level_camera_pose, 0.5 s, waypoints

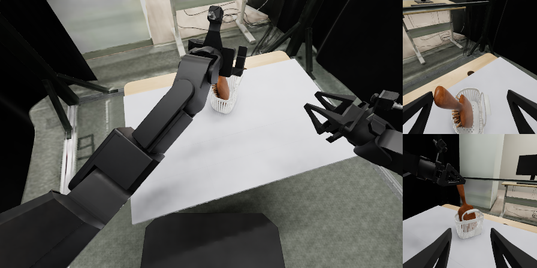R 272 352 285, -71 -7 71, 71 0 71, 50. L 53 319 437, 39 35 85, 92 -8 -39, 99. Base. Camera 572, -2 87 49, 100 2 0
R568588321429493571571500571050 L513580359539535585592492461099 B500500500

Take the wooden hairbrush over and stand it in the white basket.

R568588321429493570571500571050 L508569347539534585592492461100
